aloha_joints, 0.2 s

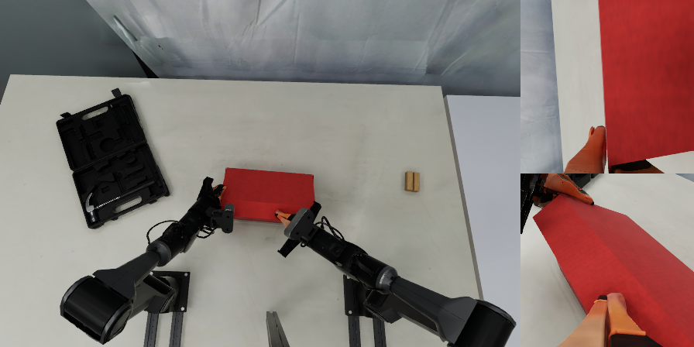R joints 51 72 -20 -2 -16 2, 198 -32 158, 51 69 -52, 80 -60 0, 0. L joints -27 81 -18 0 -27 77, 279 138 129, 73 -37 -57, -59 8 -80, 3. Camera 60 22 971, 31 0 -95, 2 -100 0
[-0.468, 1.416, -0.321, -0.001, -0.477, 1.340, 0.03, 0.898, 1.250, -0.353, -0.038, -0.280, 0.043, 0.00]

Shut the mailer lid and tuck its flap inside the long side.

[-0.481, 1.423, -0.303, -0.009, -0.443, 1.362, 0.00, 0.866, 1.371, -0.323, -0.017, -0.411, 0.019, 0.00]
